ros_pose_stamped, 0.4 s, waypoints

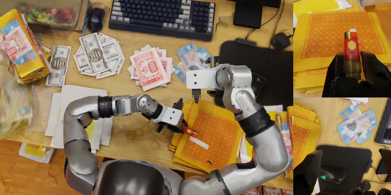R 324 -142 204, 26 17 -95, 93 24 29, 75. L 181 -109 77, -26 -83 -49, -96 29 1, 21. Camera 80 -8 944, 20 4 -98, 19 -98 0
right_pose: {position: {x: 0.3237, y: -0.1422, z: 0.2038}, orientation: {x: 0.599, y: 0.786, z: 0.145, w: 0.052}}
right_gripper: {position: 0.0753}
left_pose: {position: {x: 0.1815, y: -0.1094, z: 0.0767}, orientation: {x: 0.517, y: -0.692, z: 0.297, w: 0.408}}
left_gripper: {position: 0.0208}

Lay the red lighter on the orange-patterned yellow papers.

right_pose: {position: {x: 0.3237, y: -0.1419, z: 0.2041}, orientation: {x: 0.598, y: 0.786, z: 0.146, w: 0.052}}
right_gripper: {position: 0.0760}
left_pose: {position: {x: 0.1962, y: -0.1704, z: 0.0659}, orientation: {x: 0.551, y: -0.670, z: 0.306, w: 0.392}}
left_gripper: {position: 0.0057}
